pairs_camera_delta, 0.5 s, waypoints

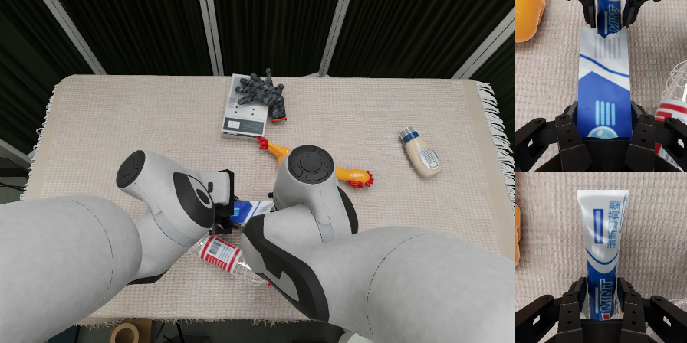R 68 106 780, -3 36 93, 2 93 -36, 36. L -57 102 788, 46 33 83, 2 92 -38, 52. Camera 844, 1 -37 -93

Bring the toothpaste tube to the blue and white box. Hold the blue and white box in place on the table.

R: position x=+12 y=-5 z=+8 rotation rx=-1.0 ry=+0.2 rz=+0.5 grip=+37 | L: position x=+0 y=+2 z=+1 rotation rx=-0.2 ry=+0.0 rz=+0.0 grip=-40
